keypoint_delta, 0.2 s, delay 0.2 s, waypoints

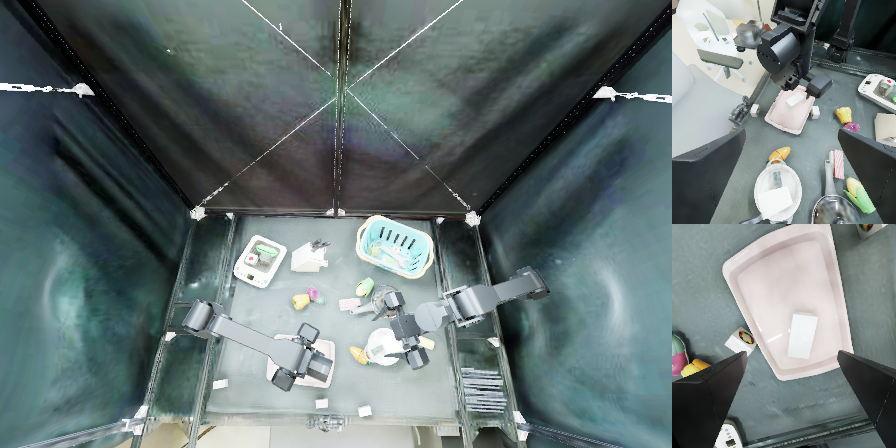R -100 1020 41, -3 100 6, -47 4 -88, 85. L 139 816 76, -74 63 -23, -30 0 95, 86. Camera 1127, 2 90 45, 100 -2 0

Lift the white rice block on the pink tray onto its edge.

R508550478457491523439485533
